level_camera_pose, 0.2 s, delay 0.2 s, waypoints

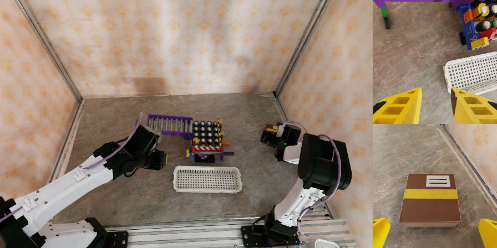R 449 778 551, 24 57 79, 96 -3 -27, 92. L -95 653 358, 30 83 47, 95 -21 -22, 32. Camera 833, 1 78 62, 100 -2 0
R612694388524557579596497473092 L476663339530583547595479478032

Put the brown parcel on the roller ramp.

R612692389523553582597499474093 L476663339531583547595478477032
